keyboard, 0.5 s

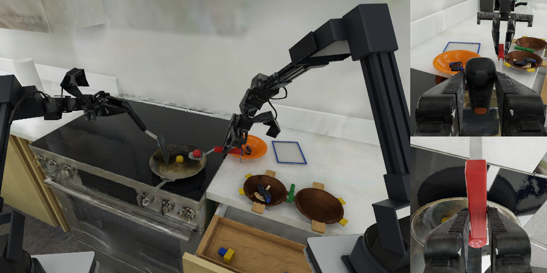R 66 476 656, -33 94 4, -10 1 -100, 16. L -257 351 714, 100 2 1, 1 -2 -100, 28. Camera 596, 0 54 84, 100 0 0

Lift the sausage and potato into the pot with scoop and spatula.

R> d58 r4 s16 q2 x16 L> d6 f15 w3 x28
